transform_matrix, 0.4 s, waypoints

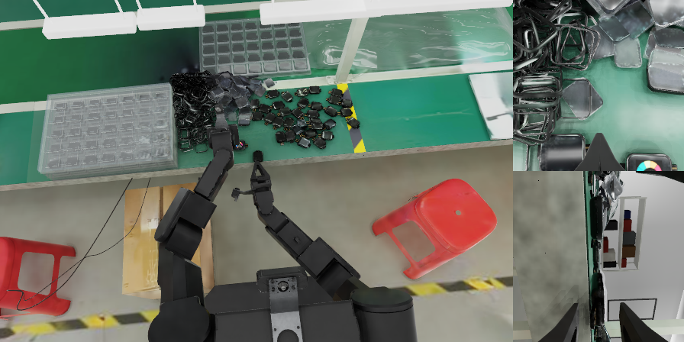R 533 12 6, 100 8 1, -1 -2 100, 29. L 647 118 66, 62 1 -79, 3 -100 1, 0. Camera 36 41 1165, 38 -2 -92, -9 -100 -2
right matrix: -0.083 -0.010 0.997 0.533 0.996 -0.021 0.083 0.012 0.020 1.000 0.011 0.006; gripper: 0.029
left matrix: 0.787 0.034 0.616 0.647 0.033 -0.999 0.013 0.118 0.616 0.010 -0.788 0.066; gripper: 0.000

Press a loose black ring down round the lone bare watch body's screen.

right matrix: -0.077 0.000 0.997 0.531 0.997 -0.016 0.077 0.007 0.016 1.000 0.001 0.002; gripper: 0.030
left matrix: 0.797 0.062 0.601 0.661 0.050 -0.998 0.037 0.136 0.602 0.001 -0.798 0.050
